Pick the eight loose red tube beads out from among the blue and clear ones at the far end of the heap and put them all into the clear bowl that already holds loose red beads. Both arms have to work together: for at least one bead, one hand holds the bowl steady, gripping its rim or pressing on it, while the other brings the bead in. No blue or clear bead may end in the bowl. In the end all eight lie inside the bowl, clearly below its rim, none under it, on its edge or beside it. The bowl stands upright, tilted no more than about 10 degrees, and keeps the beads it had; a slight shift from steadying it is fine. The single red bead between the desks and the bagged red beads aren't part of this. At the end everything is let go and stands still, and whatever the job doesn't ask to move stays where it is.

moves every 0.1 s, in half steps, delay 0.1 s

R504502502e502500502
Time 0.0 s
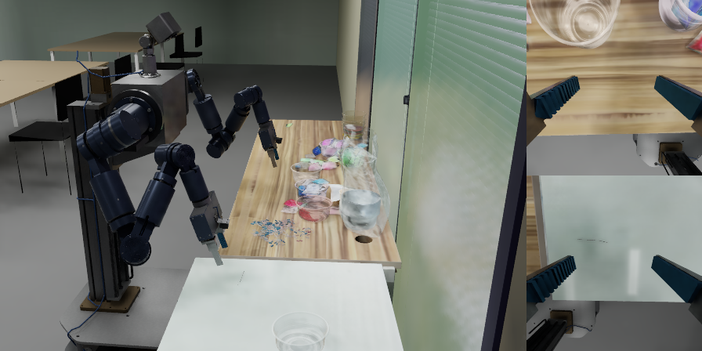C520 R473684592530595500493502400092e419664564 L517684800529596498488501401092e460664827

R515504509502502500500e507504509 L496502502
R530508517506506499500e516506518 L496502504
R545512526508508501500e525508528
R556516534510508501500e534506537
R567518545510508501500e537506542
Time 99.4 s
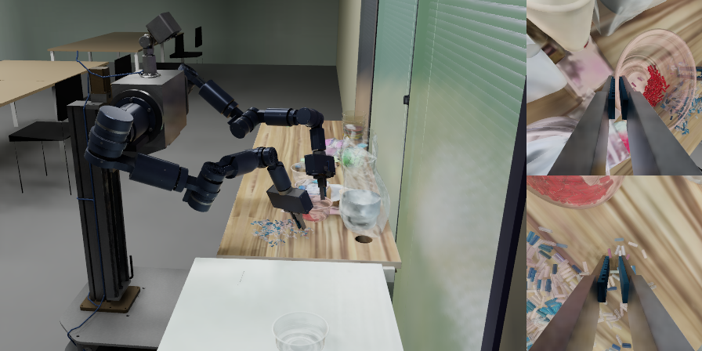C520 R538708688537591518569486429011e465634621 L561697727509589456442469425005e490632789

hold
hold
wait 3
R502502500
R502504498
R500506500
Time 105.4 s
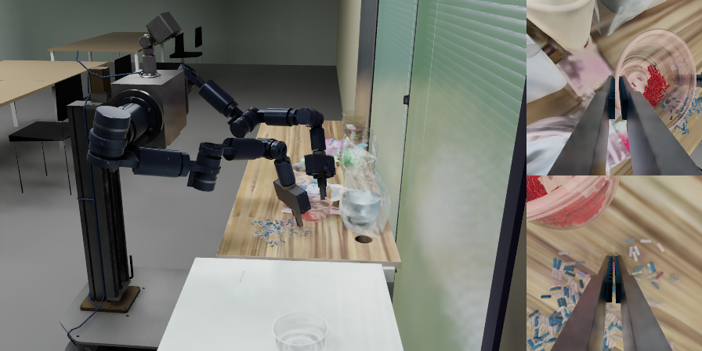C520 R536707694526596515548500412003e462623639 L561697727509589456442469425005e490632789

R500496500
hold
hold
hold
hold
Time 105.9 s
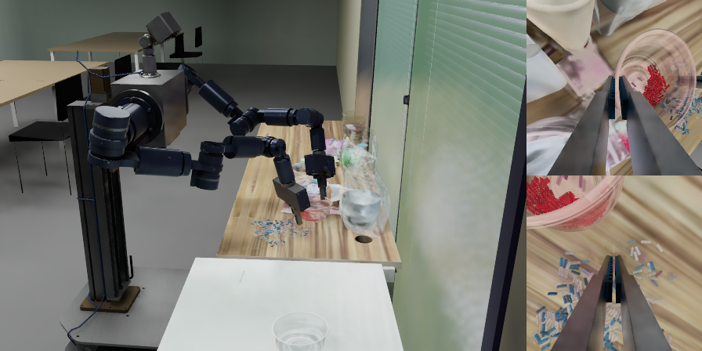C520 R535706694526596514548500413003e464621637 L561697727509589456442469425005e490632789

R500488500502500496500
R500476502503502492500
R504474500503502490500
R504474502505502491500
R504474504505500491500
R505474506503500490500
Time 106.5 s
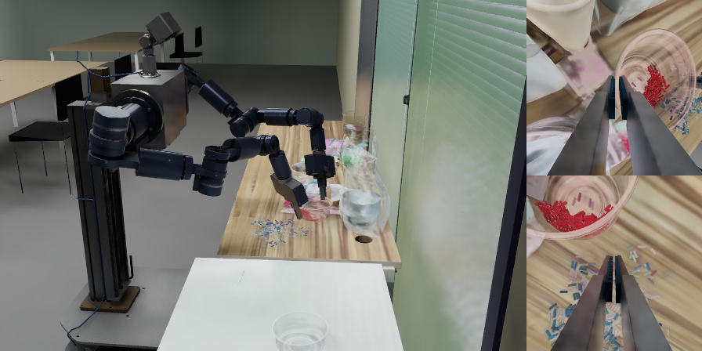C520 R536700695533593518547500412003e468622627 L561697727509589456442469425005e490632789

R507476507503502490500e495526488
R509476509505502491500e491532495
R509480511505502491500
R511480513505502491500
R514482515505502491500
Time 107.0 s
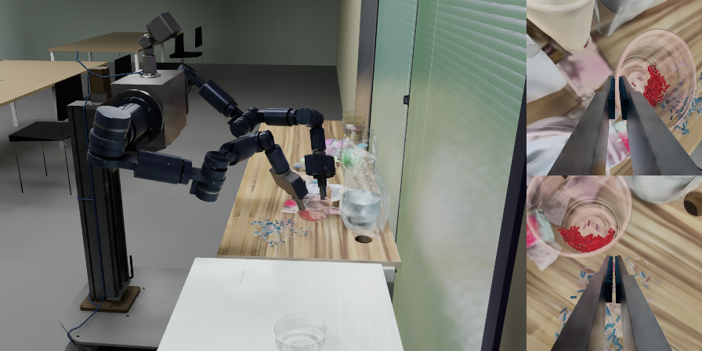C520 R539693698542588521545499411003e467627624 L561697727509589456442469425005e490632789

R516484516505502491500e487522513
R516488518503502492500e484526520
R514494521503502492500
R518496522505502489500
R518498520505502489500
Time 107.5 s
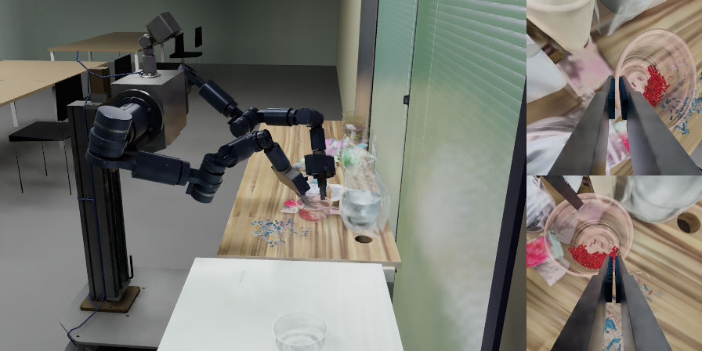C520 R544690702551583524543499410003e465630627 L561697727509589456442469425005e490632789

R516502520505502491500
R516504520505502491500e484518522
R516508520505502491500e482520522
R516510520505502491500
R514514519503502492500
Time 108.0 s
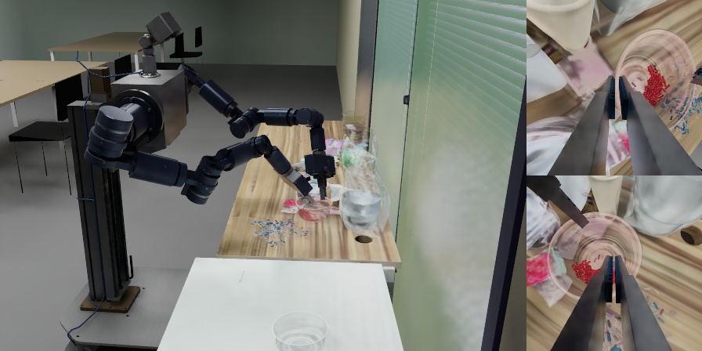C520 R548691707557578526541500409003e462633631 L561697727509589456442469425005e490632789

R512514519503502490500
R510516517503500494500
R510520515
R508520515
R504522516
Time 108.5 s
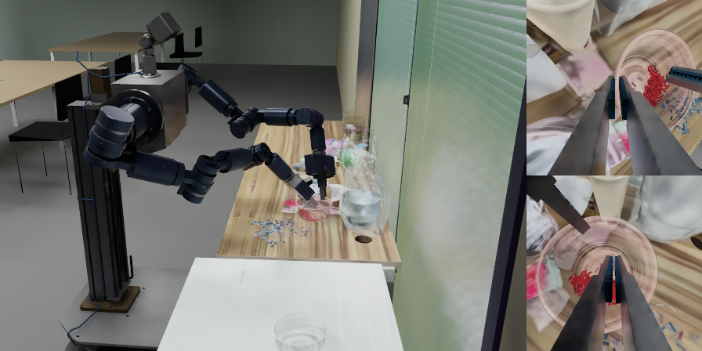C520 R552696711562574527540500409003e458634637 L561697727509589456442469425005e490632789

R501524514
R501524514
R501514506500500498509
R496500504502500500509e502502498
hold
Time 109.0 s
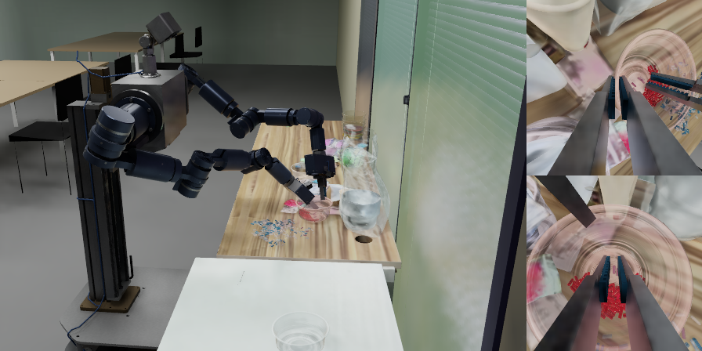C520 R552700715562574528541500409011e454633645 L561697727509589456442469425005e490632789

hold
hold
hold
R498490496
R493480491
R493478487
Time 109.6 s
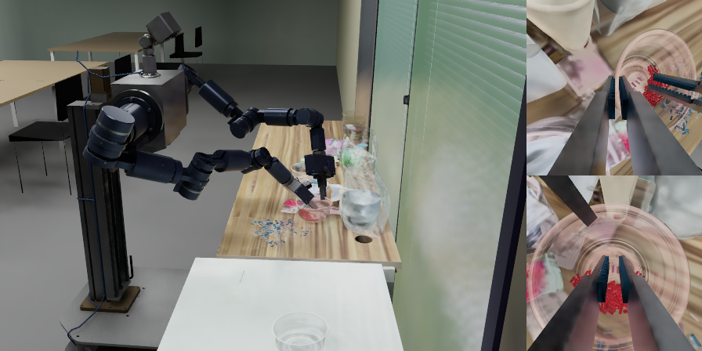C520 R551699714561574528541501409012e456634642 L561697727509589456442469425005e490632789

R493478487
R493478487
R491478489
R493478487
R493476489
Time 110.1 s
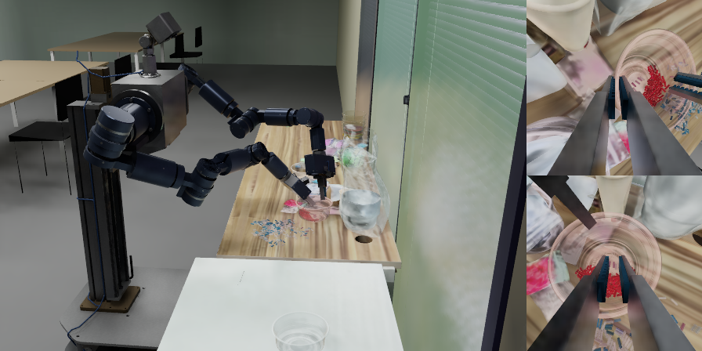C520 R548693711561574528541501409012e460636632 L561697727509589456442469425005e490632789

R491476489
R491478487
R493478487
R493476489
R491476489
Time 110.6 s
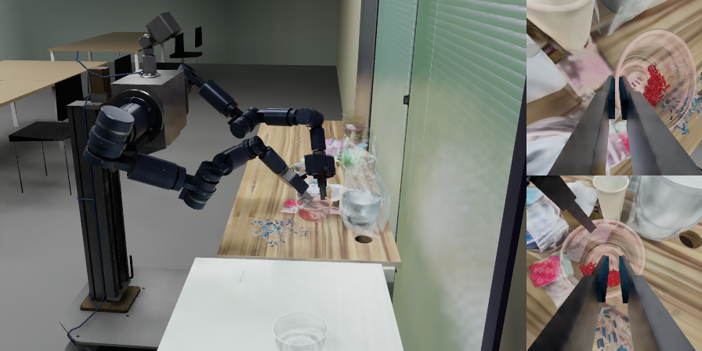C520 R545687708561574528541500409012e462636627 L561697727509589456442469425005e490632789

R491476489
R497488492
Re494508505
Re493508507
hold
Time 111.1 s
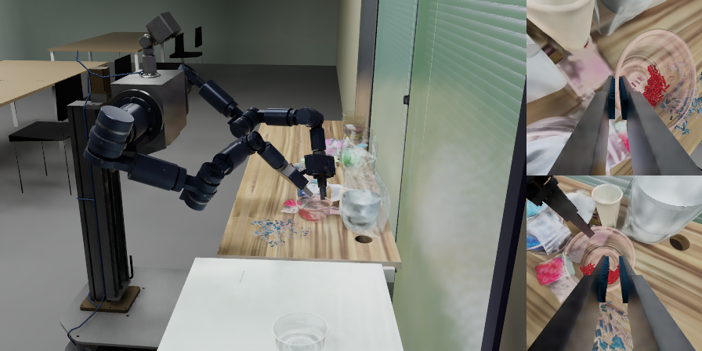C520 R545683706562574528541501409012e462636625 L561697727509589456442469425005e490632789

hold
hold
R503516472493514507500e499492514
R502544403478544524500e500474538
R483552359472564537500e499462552
R472532388477550529500e498470542
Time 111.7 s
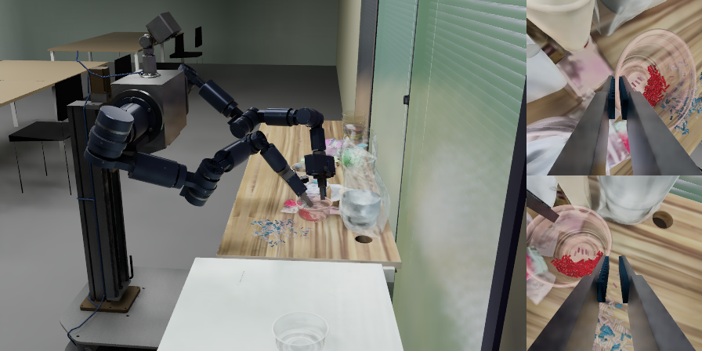C520 R544692687552585500513492401012e462633630 L561697727509589456442469425005e490632789

R484510457489520511500e498486520
R498500496
R500500500
hold
hold
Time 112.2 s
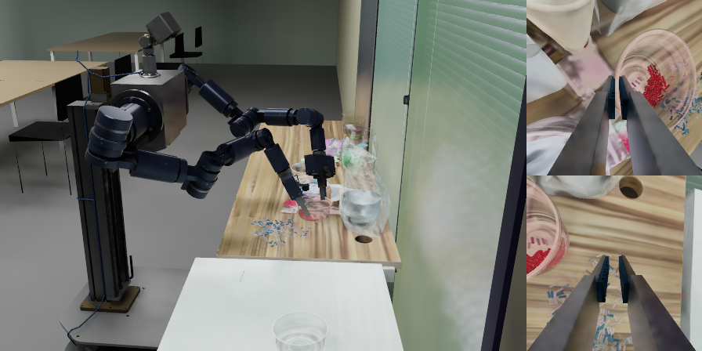C520 R542693681547588491504488401012e461630635 L561697727509589456442469425005e490632789

R498520496498502502500e497502506
R495558486497508506500e488504519
R496578476497512506500e483506528
R498558478496508504500e484506522
R501524490e493502511
R498504500
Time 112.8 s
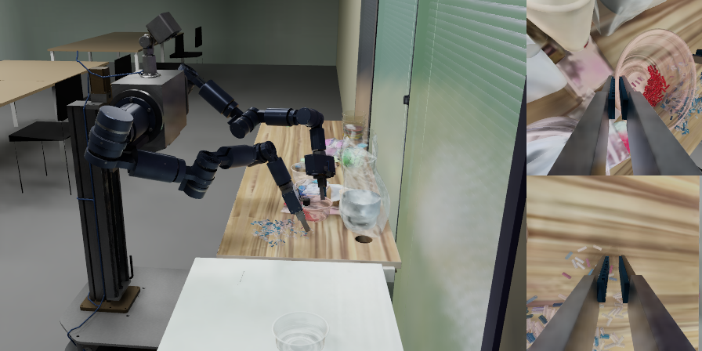C520 R541706677543589486498485401012e459631639 L561697727509589456442469425005e490632789

hold
hold
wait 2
R502502498
R503502494
R501502494
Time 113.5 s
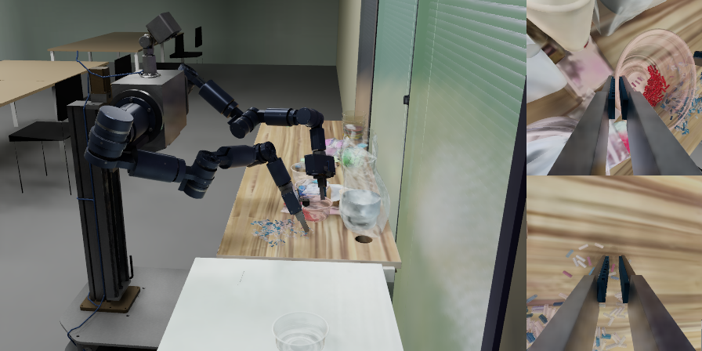C520 R541706677543589486499485401012e459631639 L561697727509589456442469425005e490632789

R501502494
R502502496
R502502496
hold
R500502496
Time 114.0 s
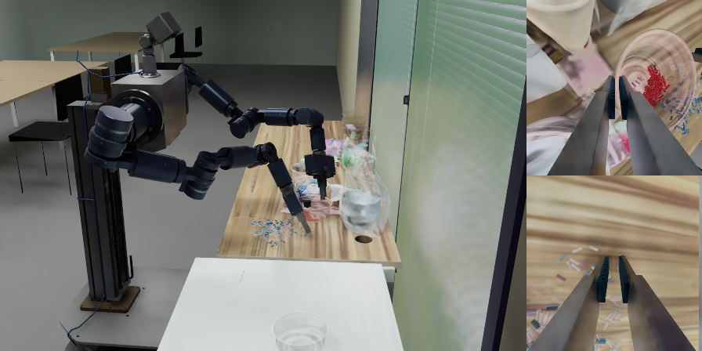C520 R542706676543589486498485401012e459631638 L561697727509589456442469425005e490632789

R500502496
R502502496
R502502496
R502504496
R502504498
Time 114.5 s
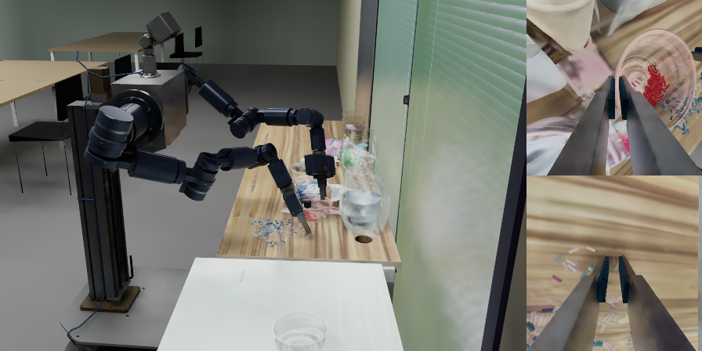C520 R542707675543589486499485401012e460632637 L561697727509589456442469425005e490632789

R500504498
R500502496
hold
hold
hold
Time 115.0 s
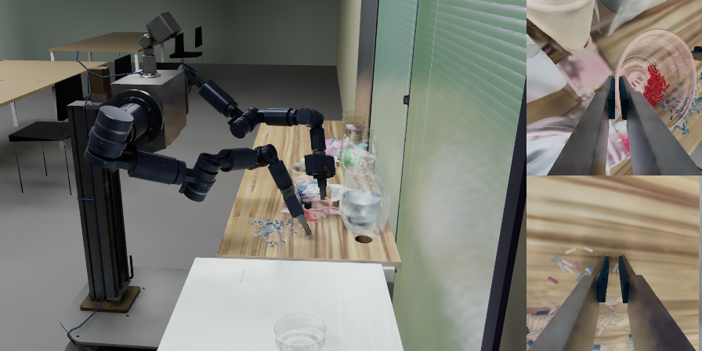C520 R543707674544589486499485401012e460632636 L561697727509589456442469425005e490632789

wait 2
R500504500
R496506502
R496506502
R500510500
R506506499
R510500499
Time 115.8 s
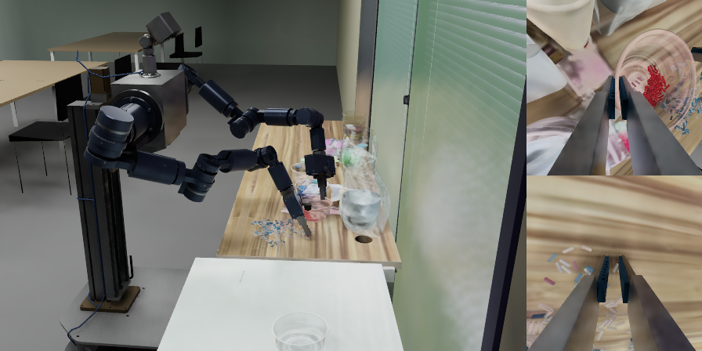C520 R543708674544589486499485401012e459632636 L561697727509589456442469425005e490632789

R510500499500496500500
R510502497500492500500
R510502497500486500500
R512500499500482500500
R512502497500482500500
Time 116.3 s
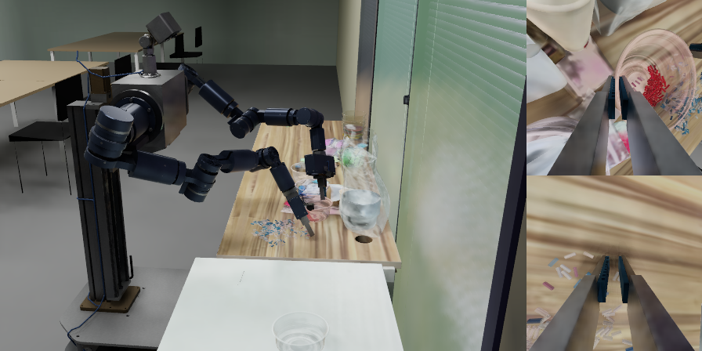C520 R546708674545589490509484402011e460633634 L561697727509589456442469425005e490632789

R512502497502482500500
R512500497500482500500
R512502497500482500500
R506490499500490500500
R502480498
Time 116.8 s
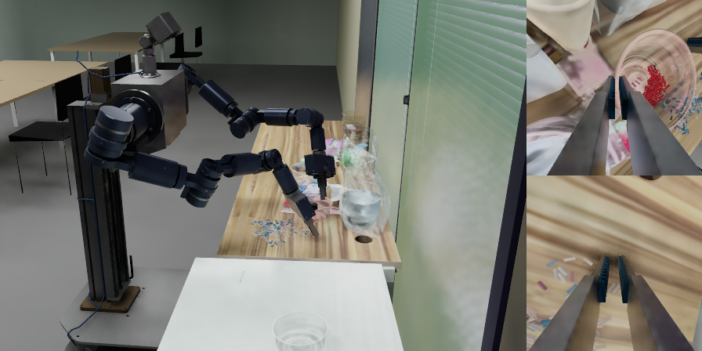C520 R548708674546589497524484404011e462633629 L561697727509589456442469425005e490632789

R498488500505506506500
R496498504509510509500
R496500502507510509500
R496500504507510507500
R496500504504508504500
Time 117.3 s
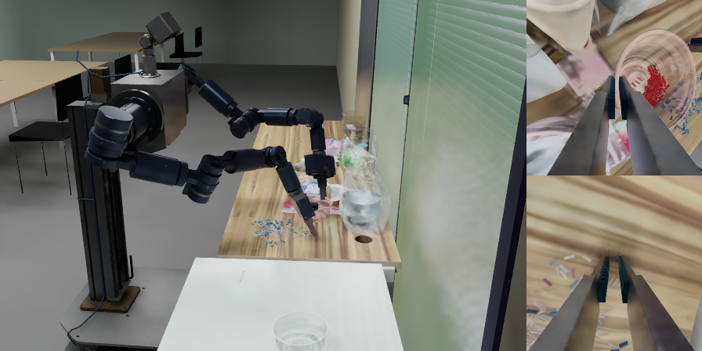C520 R547707674540592498518490402011e463631630 L561697727509589456442469425005e490632789

R496500504505506506500
R496500504507508507500
R496500504507510507500
R496500504507510507500
R498500504507510507500
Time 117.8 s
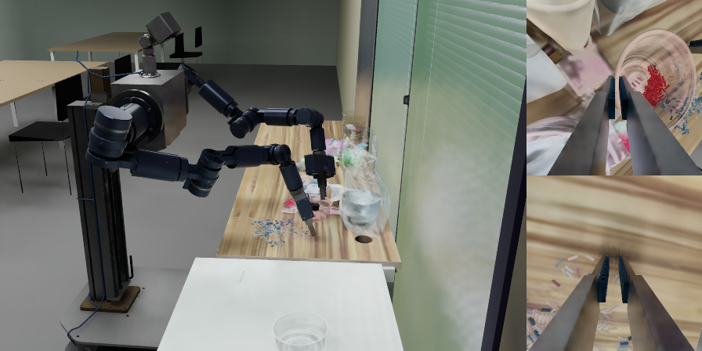C520 R546708675534594501509498400011e462628635 L561697727509589456442469425005e490632789

R498500504504504504500
R499494506e505502491
R500494500
R500496498
hold
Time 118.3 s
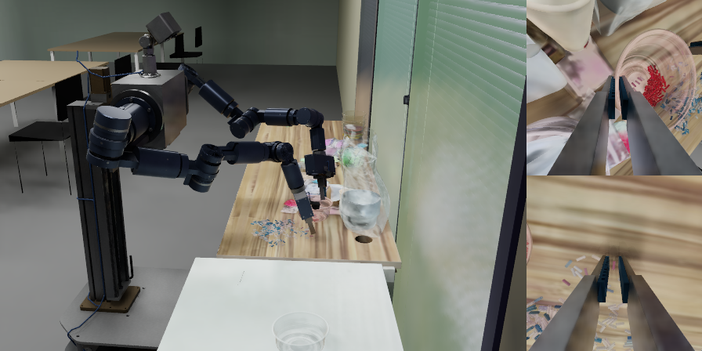C520 R546707676532595503507500400012e462625638 L561697727509589456442469425005e490632789

hold
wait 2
R498506500
R498512500
R498514500
R500514500
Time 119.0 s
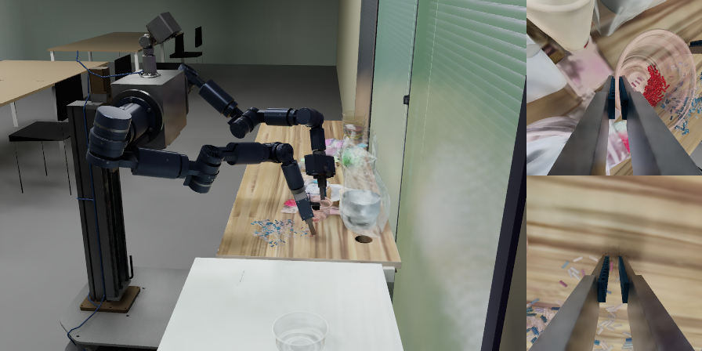C520 R546708675533594502507500400012e462626638 L561697727509589456442469425005e490632789

R500508502
R498506502
R500508502
R500506500
hold
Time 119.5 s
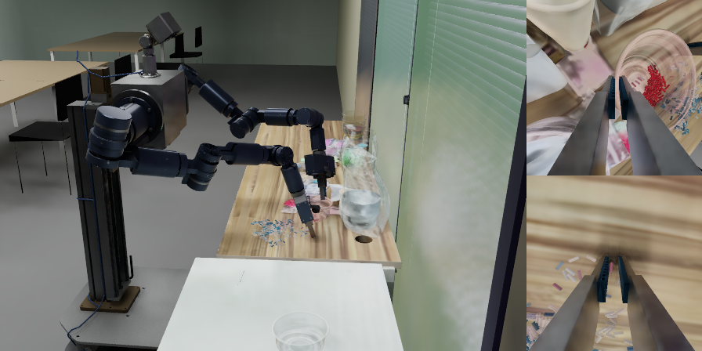C520 R546710675533594502507500400012e460626641 L561697727509589456442469425005e490632789

R500502502500500500494
R500502502500500500494
hold
hold
hold
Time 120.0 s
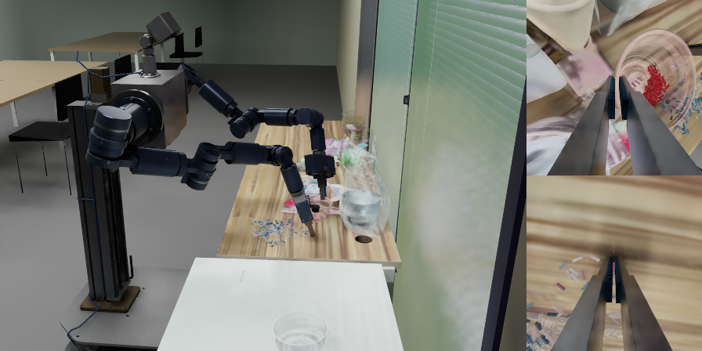C520 R546710676533594503507500400003e460625642 L561697727509589456442469425005e490632789

hold
R500494500
R500488498
R499482506
R499478514
R501486510
hold
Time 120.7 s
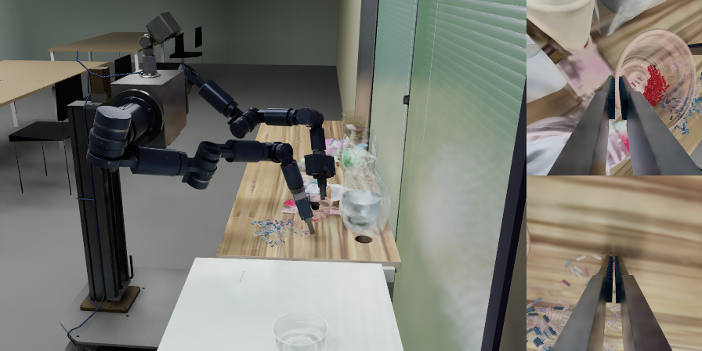C520 R546707677533594502507500400003e460624642 L561697727509589456442469425005e490632789

hold
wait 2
R502498502e500500500
R509492509499496494500e503504492
R518484520499490488500e509512475
R525476528500486484500e516514462
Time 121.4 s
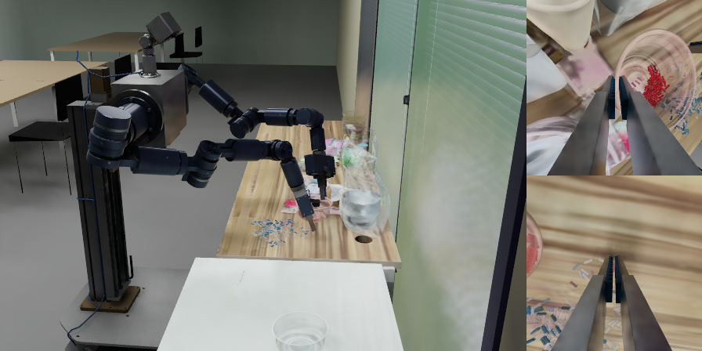C520 R548704681537593504511499401003e461625640 L561697727509589456442469425005e490632789

R527470527500482482500e512520459
R526460536504480478500e512520457
R516456543506480477500e513522448
R508450541506480475500e511518451
R500448542508480477500e509518451
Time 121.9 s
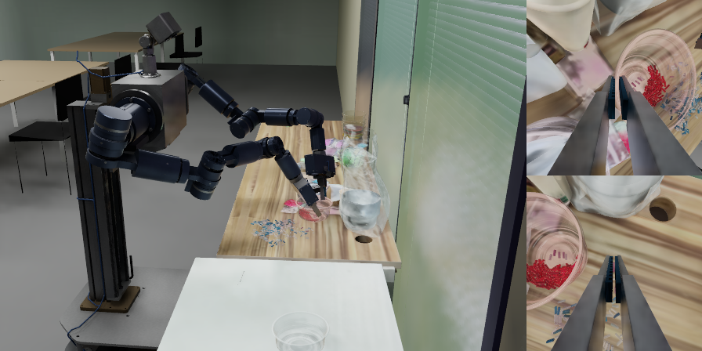C520 R552693692553583515529499404003e464629628 L561697727509589456442469425005e490632789

R494452537508482479500e506514457
R489456531508486483500e504512463
R488466521505490487500e501508474
R493480513503494492500e501504486
R500492504e499502494
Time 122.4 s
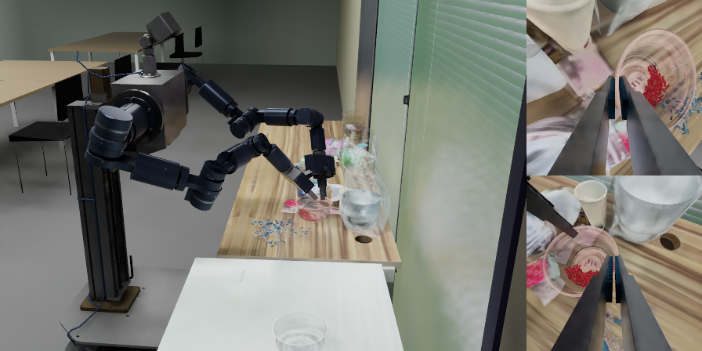C520 R549684700562574527541500409003e466632619 L561697727509589456442469425005e490632789

hold
hold
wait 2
R503508508
R502518516
R502520518
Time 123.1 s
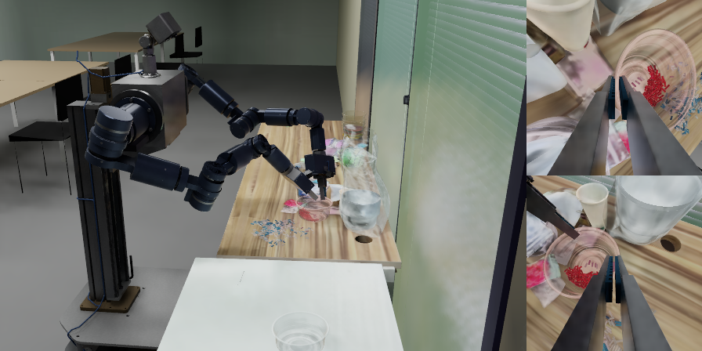C520 R550685701562574527541500409003e465633621 L561697727509589456442469425005e490632789

R502518518e483516530
R502518518e481518532
R502520520
R502520518
R502518516
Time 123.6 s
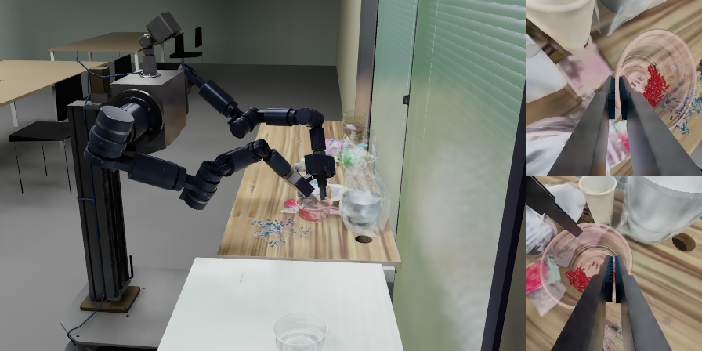C520 R551690705562574527540500409003e462635628 L561697727509589456442469425005e490632789

R502518518
R502520518
R502520520
R502518518
R502518518
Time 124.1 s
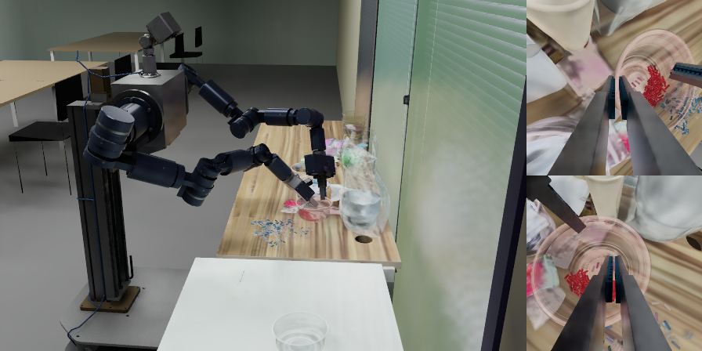C520 R551696710562573527540500409003e459635635 L561697727509589456442469425005e490632789

R502520518
R502520520
R502518518
R499508512500500500509
R498500504500500500509
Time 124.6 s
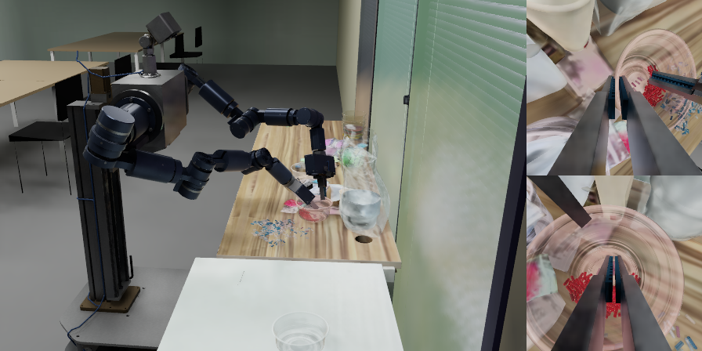C520 R552700714562573527540500409006e455633644 L561697727509589456442469425005e490632789

hold
hold
hold
hold
R495492494
R489482489
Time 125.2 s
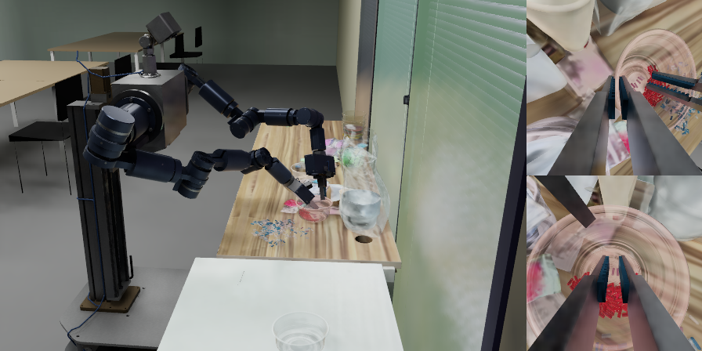C520 R551700715562573528541500409012e455633644 L561697727509589456442469425005e490632789

R490482483
R490482483
R490482483
R489482489
R489482487
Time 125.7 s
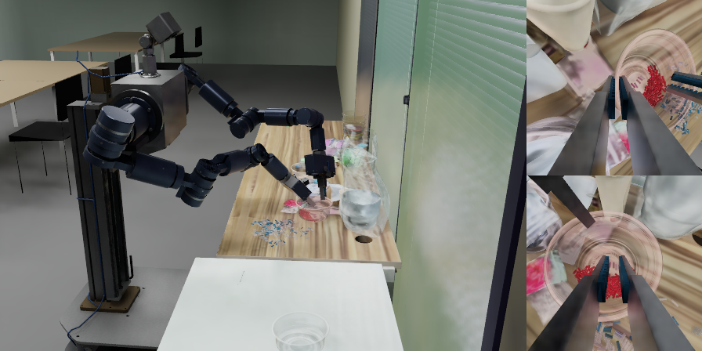C520 R548695711562573527541499409012e459636633 L561697727509589456442469425005e490632789

R488480485
R490482485
R490482485
R488482485
R490482485
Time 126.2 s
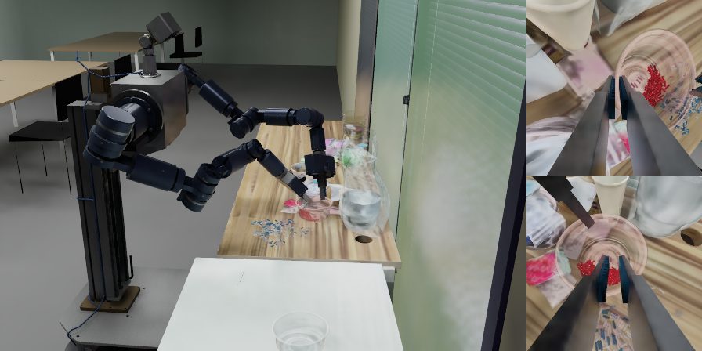C520 R544690707562574527541499409012e461638626 L561697727509589456442469425005e490632789

R491482487
R489480487
R489482487
R488482485e493516491
R488480485e491518493
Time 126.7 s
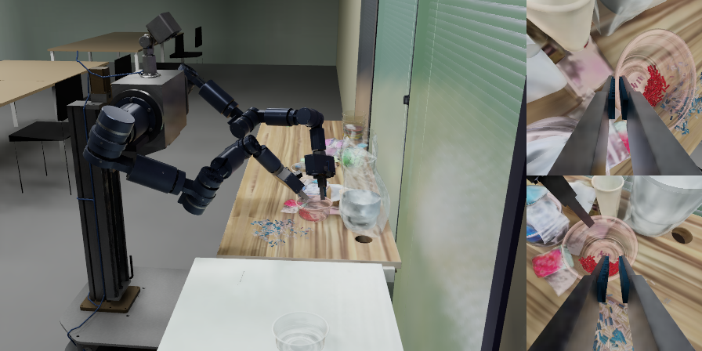C520 R542684703562573527541499409012e462639621 L561697727509589456442469425005e490632789

R487482487
R487482489
R489482487
R491482487
R489482487
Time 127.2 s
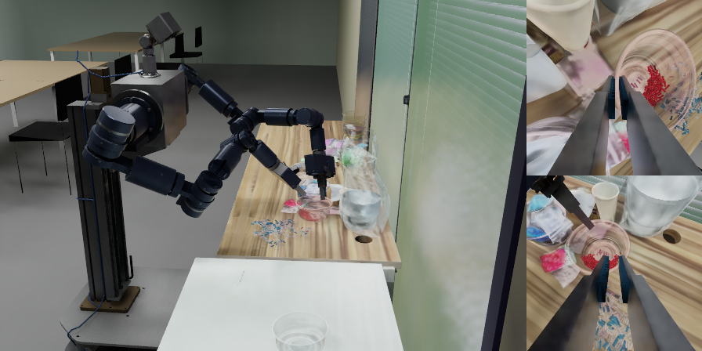C520 R538679701562574527541499409012e461641619 L561697727509589456442469425005e490632789

R488480485e492516497
R489482487e490518501
R493492493
hold
hold
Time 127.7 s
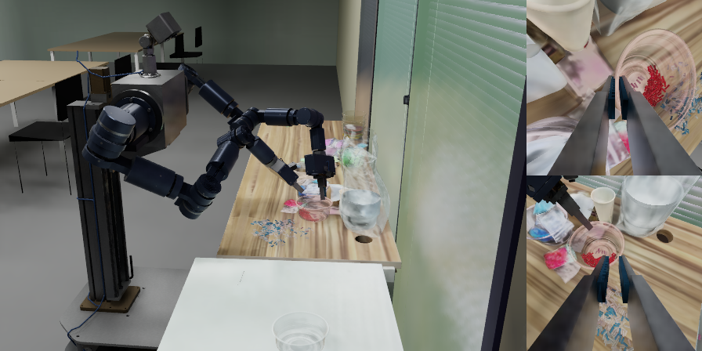C520 R536676698562574527541499409012e460642618 L561697727509589456442469425005e490632789

hold
R498508502498498502500e500498504
R497532506493494509500e503490510
R495558509486490516500e508482519
R491576509482486520500e509476527
R488586503482484524500e509470529
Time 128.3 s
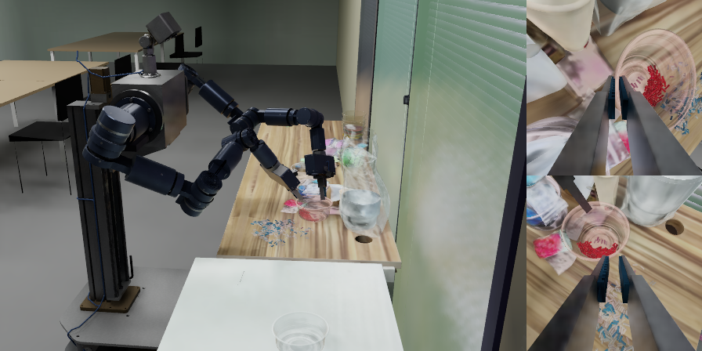C520 R534688699551583524548496412012e461639622 L561697727509589456442469425005e490632789

R492582497484486524500e510466535
R497574488486490524500e506464540
R505556487490494521500e504460542
R511538485496498517500e502462540
R516520484499500512500e501468532
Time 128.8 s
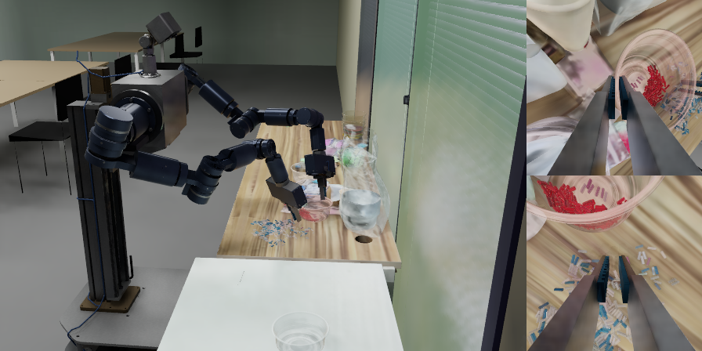C520 R534705696532593518556496417012e463631630 L561697727509589456442469425005e490632789

R521510486501502508500e499470530
R521500492e498480522
R514498495502502502500e499490512
Re500498500
hold
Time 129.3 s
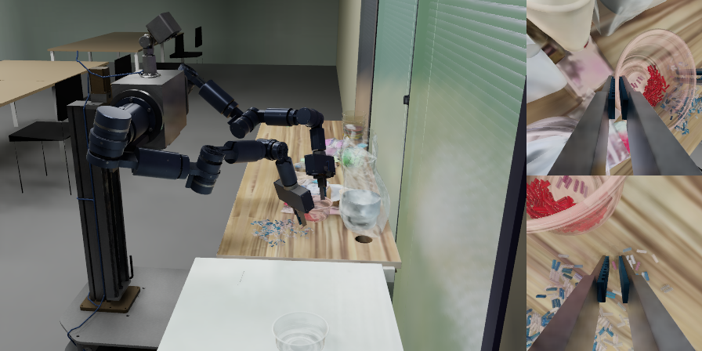C520 R538707693528594518556500417012e463625636 L561697727509589456442469425005e490632789

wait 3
R500502500
R498502500
R498504500
R498504502
R498506500
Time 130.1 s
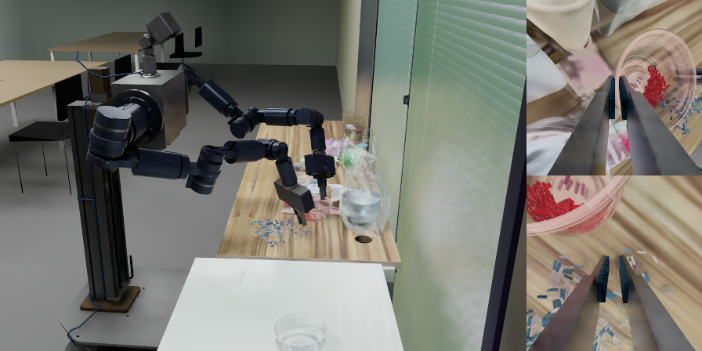C520 R539707693528594519556500417012e463625636 L561697727509589456442469425005e490632789

R498506500
R498506500
R500504500
hold
Re507498487
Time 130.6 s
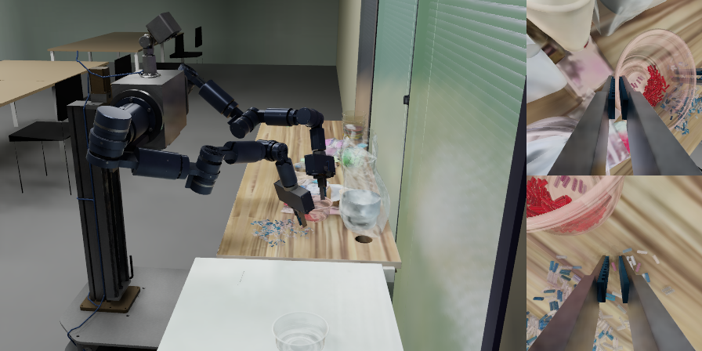C520 R539708693528594518556500417012e462625637 L561697727509589456442469425005e490632789

Re507498487
Re503504490
Re503504492
Re503504490
Re503504492
